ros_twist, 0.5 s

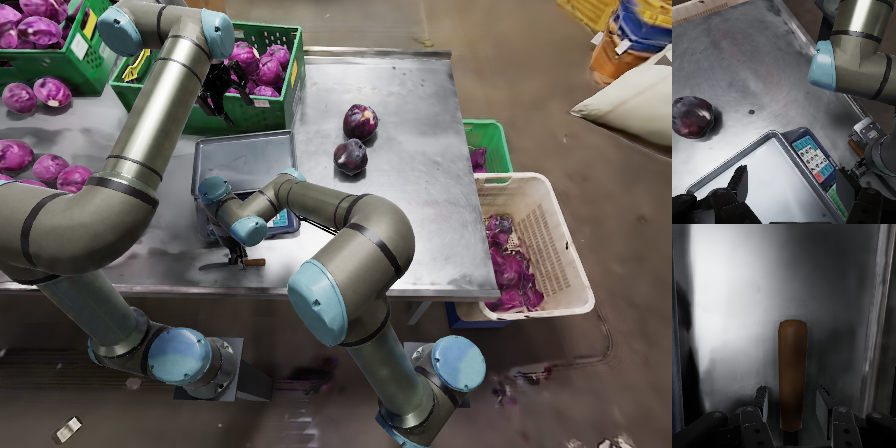R 304 256 22, -19 -2 -98, -98 -10 19, 44. L 543 212 392, -21 -40 -89, -89 46 0, 74. Camera -118 -44 1032, 48 1 -87, 3 -100 0

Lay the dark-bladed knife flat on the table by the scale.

right_twist: {linear: {x: 0.000, y: 0.001, z: 0.030}, angular: {x: 0.00, y: 0.00, z: 0.00}}
right_gripper: {position: 0.056}
left_twist: {linear: {x: 0.000, y: 0.000, z: 0.000}, angular: {x: 0.00, y: 0.00, z: 0.00}}
left_gripper: {position: 0.074}
